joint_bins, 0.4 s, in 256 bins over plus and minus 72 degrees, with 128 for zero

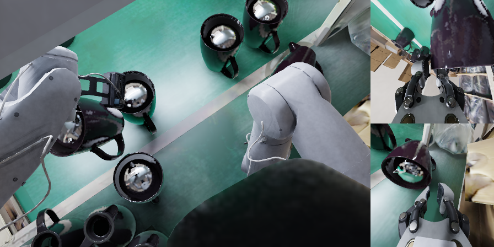R joints 12 -96 -90 -108 154 6 -74, 319 -409 104, 41 -83 -39, -77 -54 33, 18. L joints -39 -62 25 -87 23 -57 -57, 528 152 386, 38 10 -92, -83 48 -29, 6. Camera 184 38 1045, 26 -13 -96, -45 -89 0

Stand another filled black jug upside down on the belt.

128 125 126 128 130 127 131 39 119 114 160 142 142 128 163 0
